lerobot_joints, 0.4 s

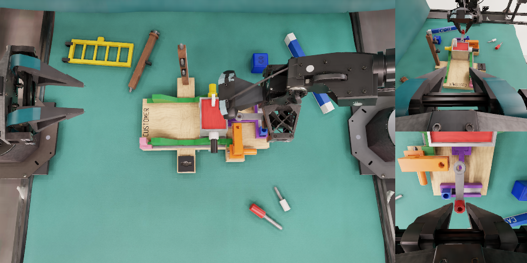R joints -8 1 28 0 64 -8, 37 -150 93, 0 -5 -100, 100 1 0, 18. L joints 5 -64 65 -1 20 1, 23 216 248, 8 -93 -35, -100 -9 0, 40. Camera -130 10 673, 22 0 -98, 0 -100 0
{"right_j1.pos": -8.0, "right_j2.pos": 1.1, "right_j3.pos": 27.9, "right_j4.pos": 0.4, "right_j5.pos": 63.5, "right_j6.pos": -8.2, "right_grip.pos": 29, "left_j1.pos": 4.9, "left_j2.pos": -64.4, "left_j3.pos": 64.7, "left_j4.pos": -1.0, "left_j5.pos": 20.4, "left_j6.pos": 1.3, "left_grip.pos": 63}

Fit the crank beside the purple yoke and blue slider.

{"right_j1.pos": -8.5, "right_j2.pos": 1.8, "right_j3.pos": 28.7, "right_j4.pos": 0.6, "right_j5.pos": 60.5, "right_j6.pos": -7.7, "right_grip.pos": 0, "left_j1.pos": 4.9, "left_j2.pos": -64.4, "left_j3.pos": 64.7, "left_j4.pos": -1.0, "left_j5.pos": 20.4, "left_j6.pos": 1.3, "left_grip.pos": 64}
